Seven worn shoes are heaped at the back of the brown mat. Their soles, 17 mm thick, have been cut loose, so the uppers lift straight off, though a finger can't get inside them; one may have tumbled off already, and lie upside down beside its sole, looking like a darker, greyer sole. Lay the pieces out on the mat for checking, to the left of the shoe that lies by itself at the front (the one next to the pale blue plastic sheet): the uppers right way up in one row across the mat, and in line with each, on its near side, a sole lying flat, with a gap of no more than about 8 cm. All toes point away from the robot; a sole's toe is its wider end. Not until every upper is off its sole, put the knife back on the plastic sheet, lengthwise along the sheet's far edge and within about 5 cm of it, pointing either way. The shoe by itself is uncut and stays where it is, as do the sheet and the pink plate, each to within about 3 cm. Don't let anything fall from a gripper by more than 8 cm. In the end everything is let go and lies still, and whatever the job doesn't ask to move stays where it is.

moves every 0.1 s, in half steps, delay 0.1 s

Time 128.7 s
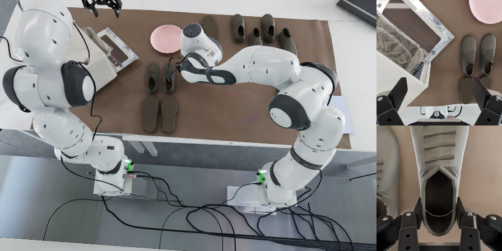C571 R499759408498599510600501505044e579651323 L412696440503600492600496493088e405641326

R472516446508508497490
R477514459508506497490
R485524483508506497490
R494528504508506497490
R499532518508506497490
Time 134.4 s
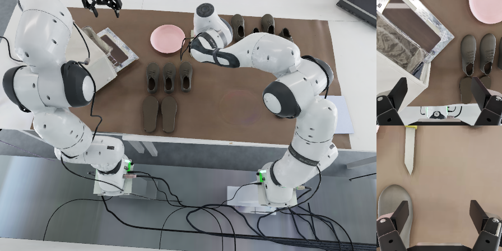C571 R518757443503598517600496505082e580658336 L412696440503600492600496493088e405641326

R513522581493492508500
R516522589493490508500
R509522578493490508500
R511524581493490508500
R511524585493490508500
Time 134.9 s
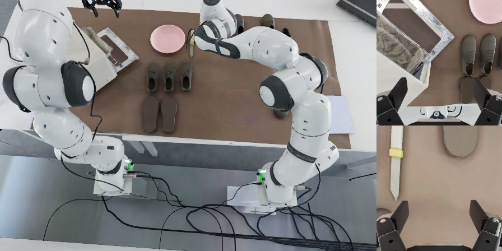C571 R524758456503599516600495508082e580665344 L412696440503600492600496493088e405641326

R514524591493490510500
R509524582495492510500
R507528576495492510500
R502530564495492510500
R498530556495492510500
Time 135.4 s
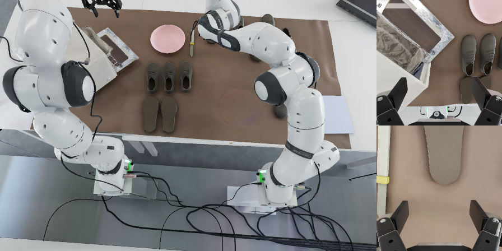C571 R530759469503599516599495509082e580674351 L412696440503600492600496493088e405641326

R495528550495492510500
R495528544495492510500
R492526539495492510500
R492526533495492510500
R492524531495492510500
